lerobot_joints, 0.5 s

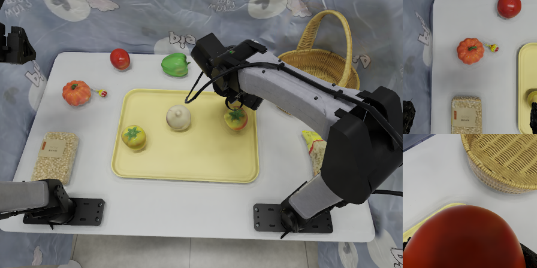R joints 39 93 72 -58 38 72, 313 -178 157, 50 -39 -78, -61 -79 1, 73. L joints 12 76 98 -85 5 11, 269 343 316, 46 1 -89, -1 -100 -2, 94. Camera -94 -63 724, 43 1 -90, 3 -100 0
{"right_j1.pos": 38.9, "right_j2.pos": 92.6, "right_j3.pos": 71.7, "right_j4.pos": -58.3, "right_j5.pos": 37.7, "right_j6.pos": 72.1, "right_grip.pos": 78, "left_j1.pos": 11.8, "left_j2.pos": 76.4, "left_j3.pos": 98.3, "left_j4.pos": -84.7, "left_j5.pos": 5.1, "left_j6.pos": 11.4, "left_grip.pos": 100}

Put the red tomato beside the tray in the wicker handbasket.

{"right_j1.pos": 25.4, "right_j2.pos": 96.7, "right_j3.pos": 74.4, "right_j4.pos": -52.0, "right_j5.pos": 39.4, "right_j6.pos": 64.6, "right_grip.pos": 72, "left_j1.pos": 11.8, "left_j2.pos": 76.4, "left_j3.pos": 98.3, "left_j4.pos": -84.7, "left_j5.pos": 5.1, "left_j6.pos": 11.4, "left_grip.pos": 100}
